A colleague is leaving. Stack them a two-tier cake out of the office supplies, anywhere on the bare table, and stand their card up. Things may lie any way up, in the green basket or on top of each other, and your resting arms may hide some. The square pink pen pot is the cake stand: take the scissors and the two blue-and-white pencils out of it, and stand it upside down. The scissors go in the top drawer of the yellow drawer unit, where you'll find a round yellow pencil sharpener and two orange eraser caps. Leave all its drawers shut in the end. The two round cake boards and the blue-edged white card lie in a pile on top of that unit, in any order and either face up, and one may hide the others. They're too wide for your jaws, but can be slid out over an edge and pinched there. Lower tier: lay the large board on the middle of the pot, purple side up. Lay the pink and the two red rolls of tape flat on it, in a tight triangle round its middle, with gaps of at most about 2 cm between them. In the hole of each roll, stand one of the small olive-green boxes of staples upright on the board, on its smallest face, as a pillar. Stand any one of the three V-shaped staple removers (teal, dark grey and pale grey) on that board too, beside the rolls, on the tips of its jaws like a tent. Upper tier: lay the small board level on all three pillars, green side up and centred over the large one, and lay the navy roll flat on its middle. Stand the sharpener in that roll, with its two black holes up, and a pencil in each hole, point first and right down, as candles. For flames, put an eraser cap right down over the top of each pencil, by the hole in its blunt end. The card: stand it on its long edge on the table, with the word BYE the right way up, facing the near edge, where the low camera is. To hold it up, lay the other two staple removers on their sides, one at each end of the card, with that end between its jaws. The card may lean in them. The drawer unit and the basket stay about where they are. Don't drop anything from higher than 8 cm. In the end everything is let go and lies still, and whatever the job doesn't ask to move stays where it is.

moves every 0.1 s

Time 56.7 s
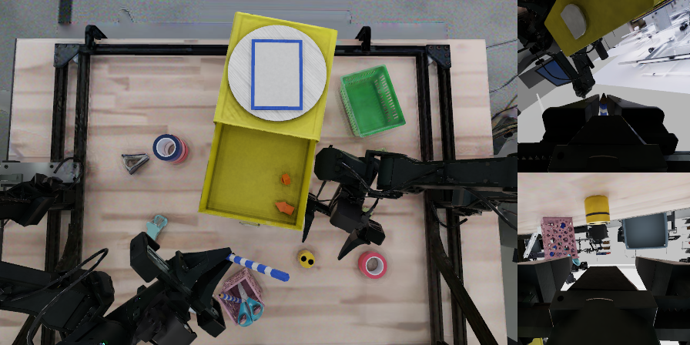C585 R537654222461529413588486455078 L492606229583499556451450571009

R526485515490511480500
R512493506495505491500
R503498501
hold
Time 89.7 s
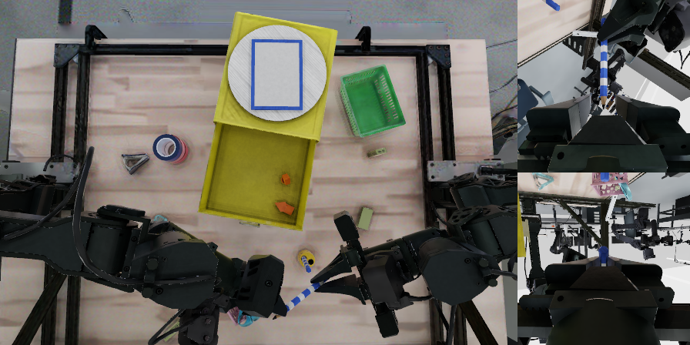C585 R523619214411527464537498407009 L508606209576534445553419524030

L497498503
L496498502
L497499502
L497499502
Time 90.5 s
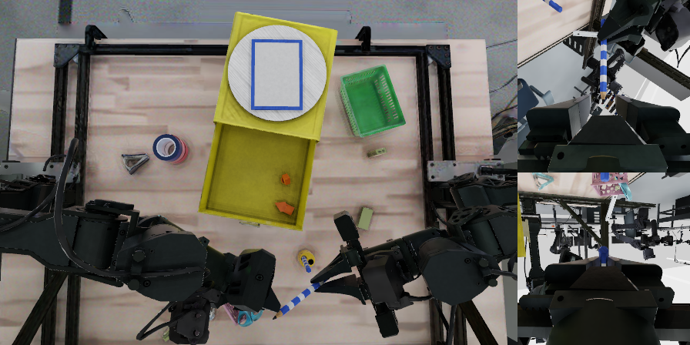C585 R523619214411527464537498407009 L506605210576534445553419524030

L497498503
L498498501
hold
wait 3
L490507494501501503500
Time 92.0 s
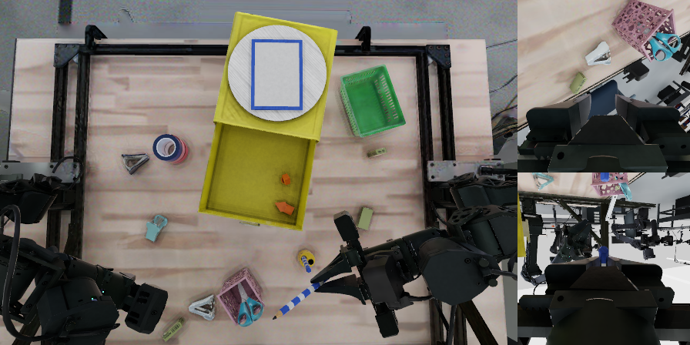C585 R523619214411527464537498407009 L453639199543575450583446491030

hold
hold
hold
R500500500509497504492
R500500500519495508492
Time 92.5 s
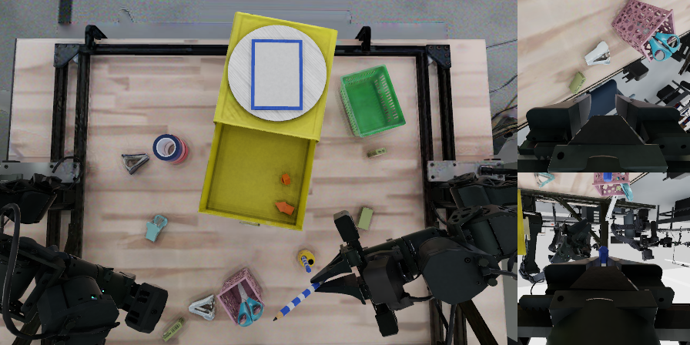C585 R523619214411527463539506408009 L453639199543575450583446491030

R500500500533492513492
R500500501542490516492
R500500500547488518492
R500500500547488518492
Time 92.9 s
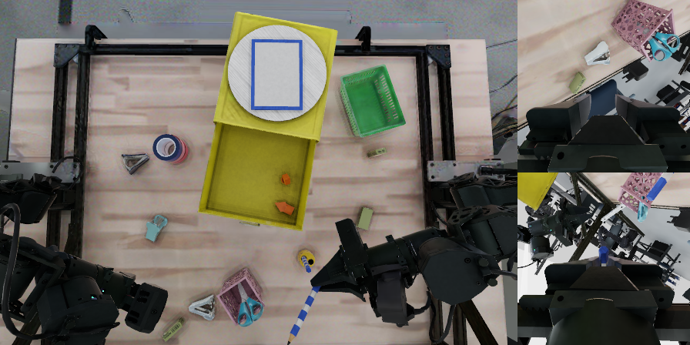C585 R523619214411527463545562436009 L453639199544575450583445491030

R500500500547488518492
R500500500547488518492
R501500499547488518492
R500499499546488518492
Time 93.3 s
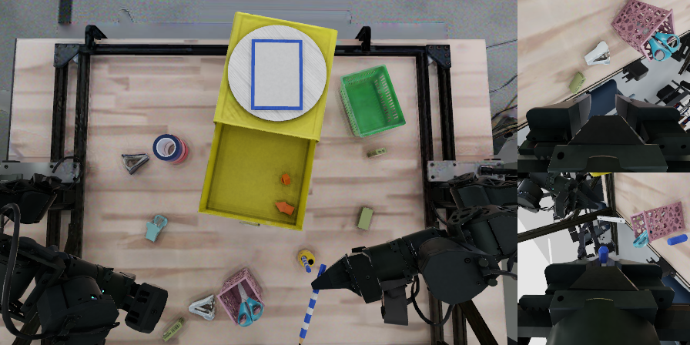C585 R524619214411527463531595496009 L453639199544575450583445491030

R500500500546489518492
R500500501547489518492
R500500500538491514492
R500499500528493511492
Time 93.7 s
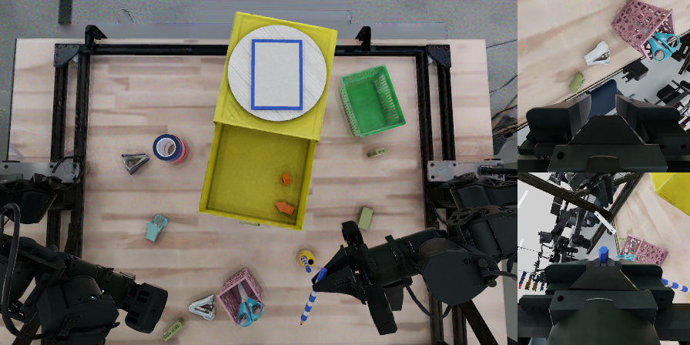C585 R524619214411528464506586552009 L453639199544575450583445491030

R500499500513496506492
R500500500504498502492
hold
hold
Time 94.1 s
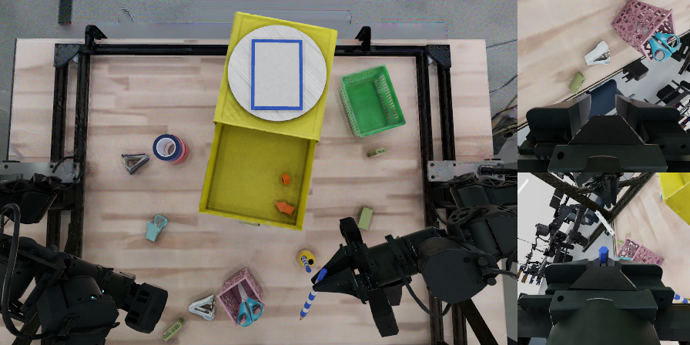C585 R524619214411527464501582558009 L453639199544575450583445491030

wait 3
R500503499503501499492
R500514497512502496492
R501525494524501493492
R505535494535500491492
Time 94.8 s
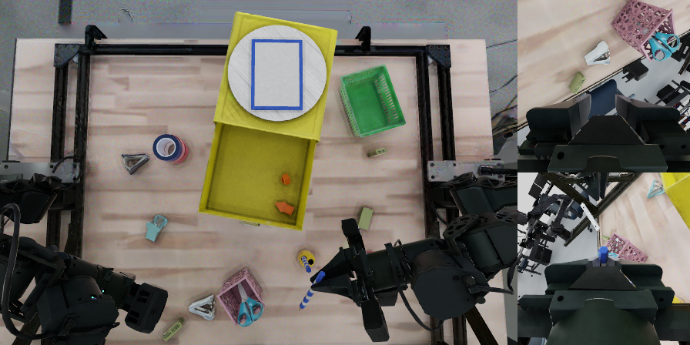C585 R524626212413540471506567574009 L453639199544575450583445491030

R509538495542499490492
R513534497545496490492
R514527500543495491492
R513518501536494493492
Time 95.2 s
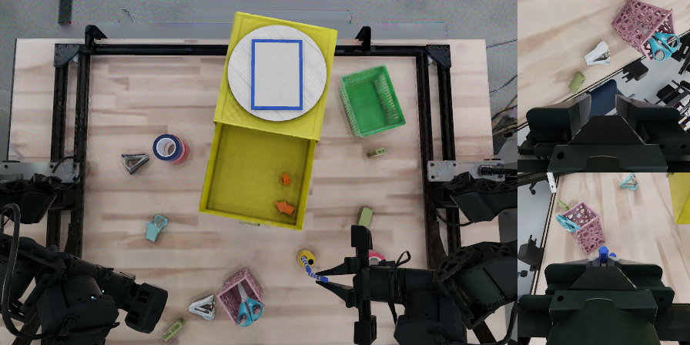C585 R530639212420560496504512599009 L453639199544575450583445491030

R508509501523496496492
R503503501510498498492
hold
hold
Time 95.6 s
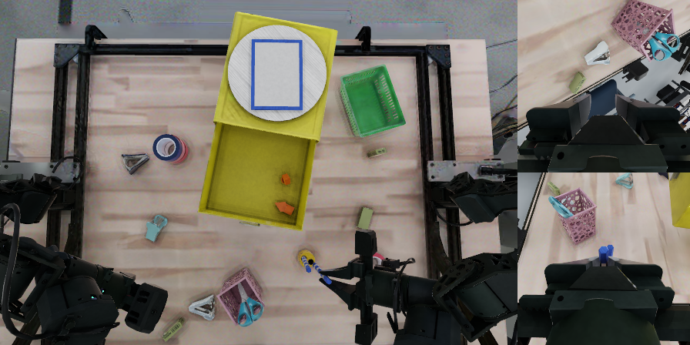C585 R531640212422562502501498600009 L453639199544575450583445491030

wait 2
R499502500
R498505500501500501492
R498507500
R499508500
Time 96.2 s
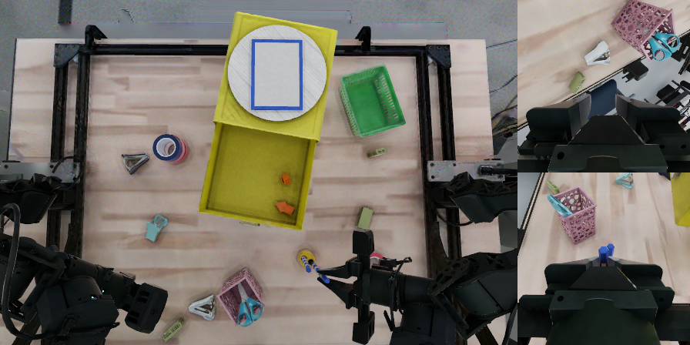C585 R531642212421561502501497600009 L453639199544575450583445491030

R500505500
R501503500
R500504500
R500505500
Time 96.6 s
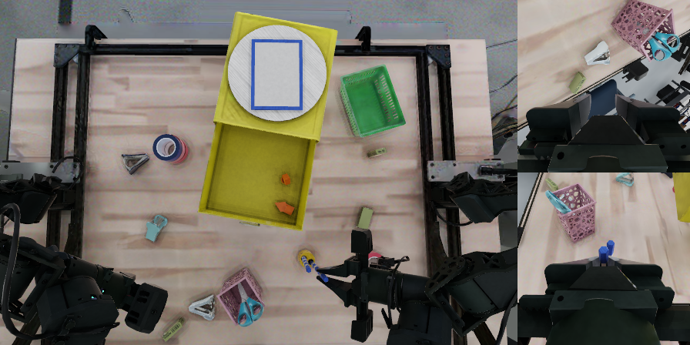C585 R531644212421561502501497600009 L453639199544575450583445491030

R500505501
R500505500
R500505500
R500503500
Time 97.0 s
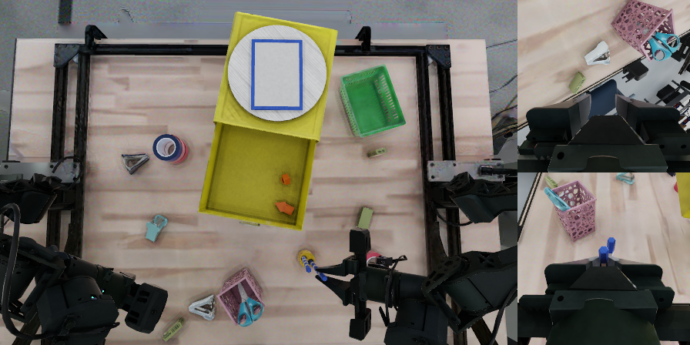C585 R531645212421561502501497600009 L453639199544575450583445491030

hold
hold
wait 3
R500505500
R500511501
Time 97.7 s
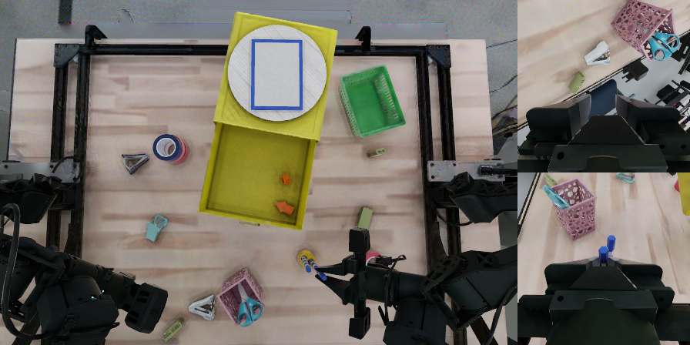C585 R531647212421561502501497600009 L453639199544575450583445491030

R500510500
R500507500
R500503500500500500514
R500501500500500500510
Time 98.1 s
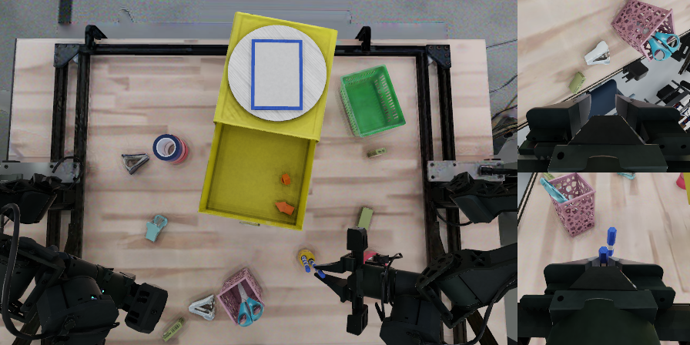C585 R531649212421561502501497600014 L453639199544575450583445491030

R500500500500500500508
hold
hold
hold
R505496499
